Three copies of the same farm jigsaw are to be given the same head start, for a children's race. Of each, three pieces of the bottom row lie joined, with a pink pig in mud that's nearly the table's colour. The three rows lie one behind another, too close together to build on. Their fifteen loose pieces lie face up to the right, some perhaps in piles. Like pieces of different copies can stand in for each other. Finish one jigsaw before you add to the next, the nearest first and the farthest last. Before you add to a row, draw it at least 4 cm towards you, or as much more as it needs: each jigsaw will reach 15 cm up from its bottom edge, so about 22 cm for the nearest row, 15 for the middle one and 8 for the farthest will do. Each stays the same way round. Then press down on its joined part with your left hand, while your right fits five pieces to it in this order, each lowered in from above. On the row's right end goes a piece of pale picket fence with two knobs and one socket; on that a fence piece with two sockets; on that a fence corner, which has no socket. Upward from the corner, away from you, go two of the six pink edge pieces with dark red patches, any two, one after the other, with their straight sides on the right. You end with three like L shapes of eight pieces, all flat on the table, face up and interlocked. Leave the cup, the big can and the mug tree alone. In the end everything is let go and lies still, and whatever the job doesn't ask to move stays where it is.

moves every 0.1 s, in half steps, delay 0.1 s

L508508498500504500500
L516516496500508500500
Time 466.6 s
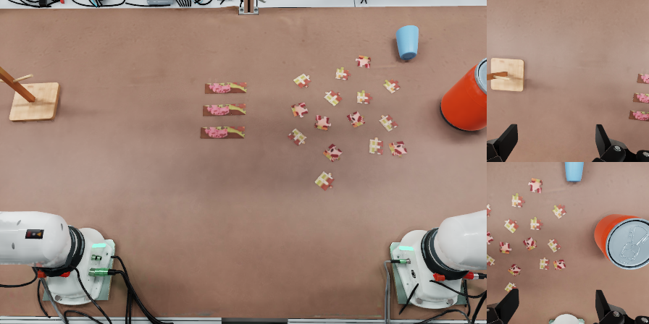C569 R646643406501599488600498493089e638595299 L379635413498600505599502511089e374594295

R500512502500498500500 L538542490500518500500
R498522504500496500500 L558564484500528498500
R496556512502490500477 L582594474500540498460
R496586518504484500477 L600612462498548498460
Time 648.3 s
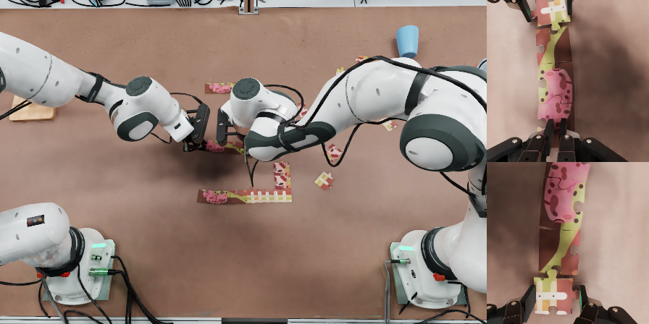C569 R504759364501600499501501600054e590625321 L464759367535593494482501402012e370617334

R494508502 L498506494
R494506504 L498506494
R496506504 L498506494
R496506502 L498506494
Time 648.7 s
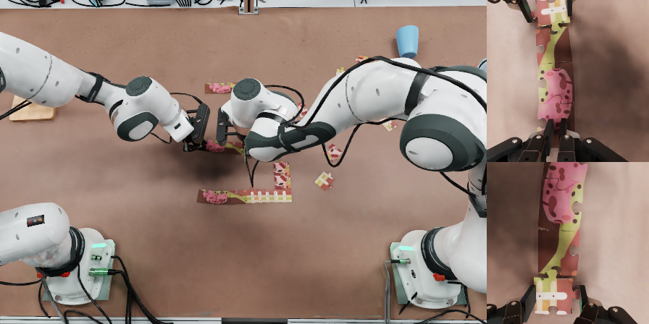C569 R503759364500600500503500600054e590625321 L464759367535593494482501402012e370617334

R496506500 L498506494
R496504500 L498506494
R496504498 L498506494
R496502500 L498506494
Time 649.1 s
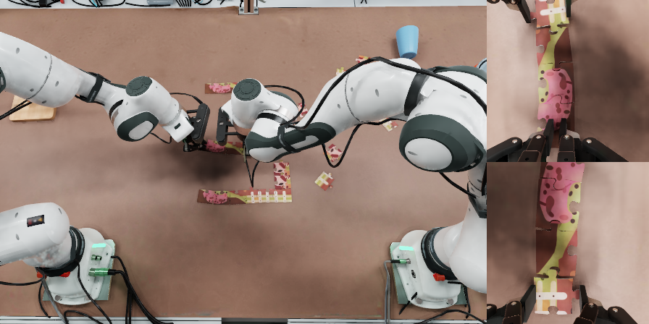C569 R503759364500600500504500600054e590625320 L464759367535593494482501402012e370617334

R496502500 L498506494
L498506494
L498506494
L498506494
L498506494
L498506494
L498506494
L498506494
L498506494
R496500502 L498506494
R496500502 L498506494
R496500502 L498506494
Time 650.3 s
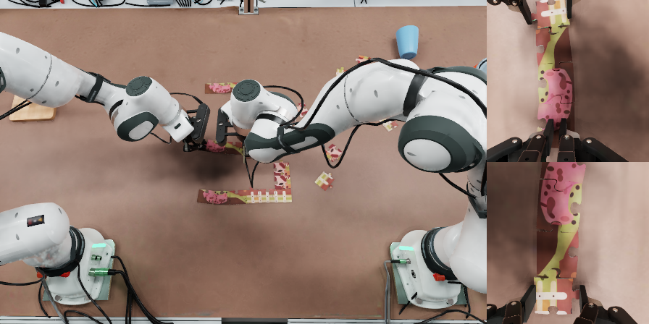C569 R503759364500600500504500600054e590625320 L464759367535593494482501402012e370617334

L498506494
L498506494
L498506494
L498506494
L498506494
L498506494
L498506494
L498506494
L498506494
L498506494
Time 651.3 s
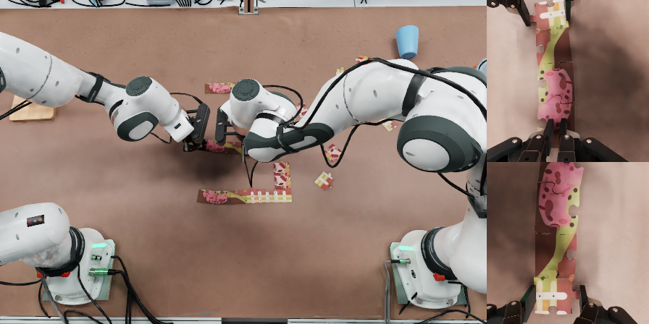C569 R502759365500600500504500600054e590625321 L464759367535593494482501402012e370617334

L498506494
L498506494
R504500498 L498506494
R504500498 L498506494
R504500498 L498506494
R504500498 L498506494
R504500498 L498506494
R504500498 L498506494
R504500498 L498506494
R504500498 L498506494
R504500498 L498506494
R504500498 L498506494
R504500498 L498506494
R504500498 L498506494
R504500498 L498506494
R504500498 L498506494
R504500498 L498506494
R506500498 L498506494
R506500498 L498506494
R506500498 L498506494
R506500498 L498506494
R506500498 L498506494
R506500498 L498506494
R504500500 L498506494
L498506494
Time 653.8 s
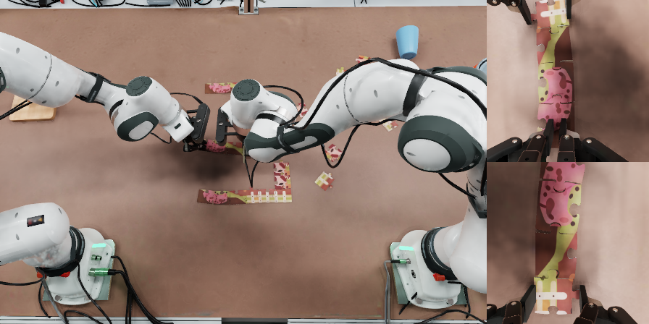C569 R503759364500600500504500600054e590625320 L464759367535593494482501402012e370617334

L498506494
L498506494
L498506494
L498506494
L498506494
L498506494
L498506494
R498502502500500500514 L498506494
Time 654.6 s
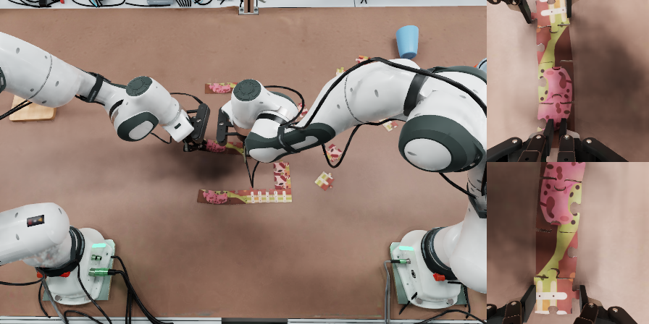C569 R503760364500600500504500600054e590625320 L464759367535593494482501402012e370617334

R498506502 L498506494
R498506502 L498506494
R496504504500500500495 L498506494
R490500508500500502490 L498506494
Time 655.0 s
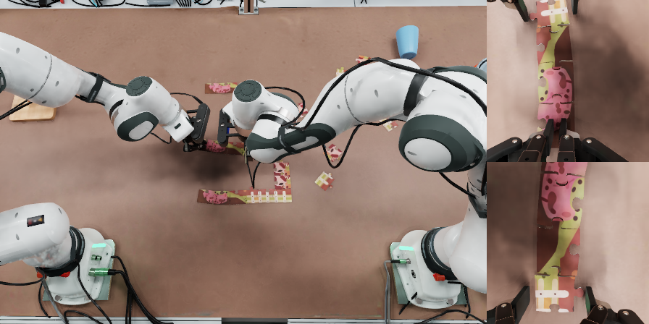C569 R505761364501600499504501600068e590625321 L464759367535593494482501402012e371617334

R486496510502500502491 L498506494
R486500508 L498506494
R486500508 L498506494
R486500508 L498506494
R486500510 L498506494
R486500512 L498506494
R486500512 L498506494
R486500512 L498506494
R486500512 L498506494
R486500512 L498506494
R486500512 L498506494
R486500512 L498506494
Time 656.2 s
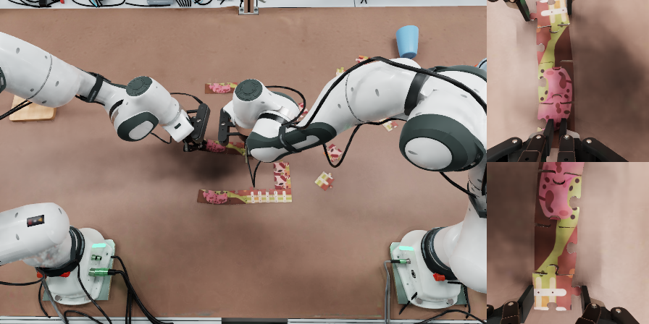C569 R505760365500600500504500600058e590625321 L464759367535593494482501402012e371617334

R490500508 L498506494
R494500506 L498506494
L498506494
L498506494
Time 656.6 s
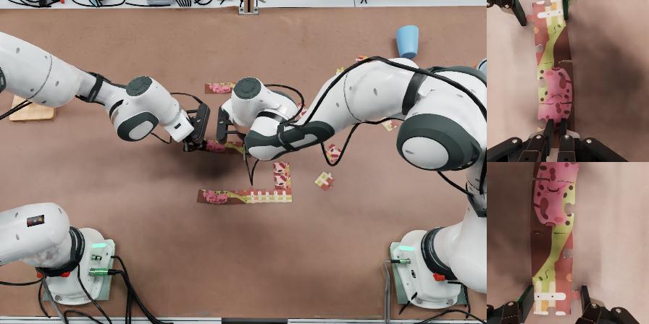C569 R503760366499600500504500600058e590626321 L464759367535593494482501402012e371617334

L498506494
R504500498 L498506494
R504500498 L498506494
R502500498 L498506494
L498506494
L498506494
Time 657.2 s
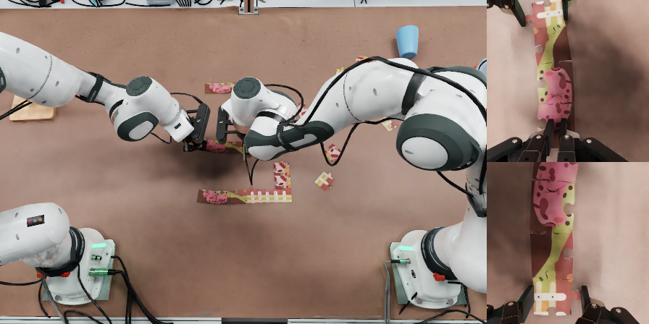C569 R503760366500600500504500600058e590626321 L464759367535593494482501402012e371617334

L498506494
L498506494
L498506494
R502492498500500500506 L498506494
R502482498500500500506 L498506494
R512466500500504500506 L498506494
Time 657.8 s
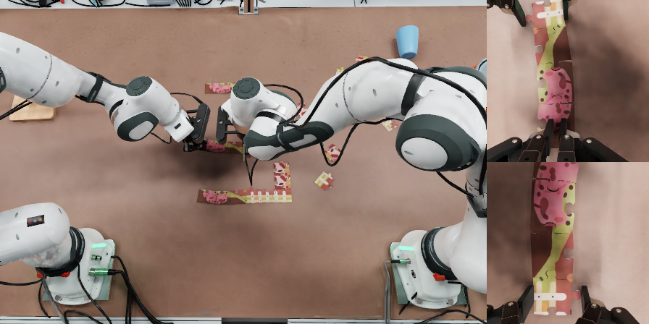C569 R503760366500600500504500600061e590626321 L464759367535593494482501402012e371617334

R522452504500510500500 L498506494
R554444508500526500492 L498506494
R584442512500540502491 L498506494
R628456512498558502492 L498506494
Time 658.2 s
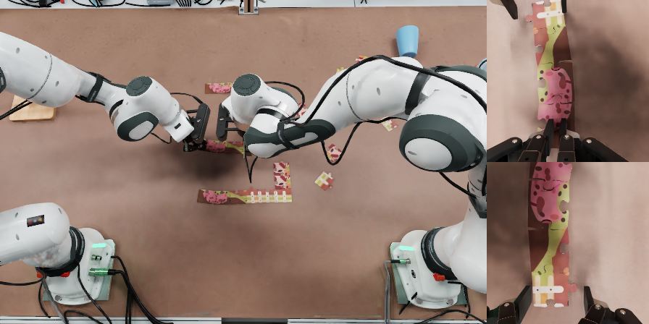C569 R505757368501600500508500600060e591624320 L464759367535593494482501402012e371617334

R660468512500570502500 L498506494
R676478511500578504500 L498506494
R680482507502582504500 L498506494
R662484501502574504500 L498506494
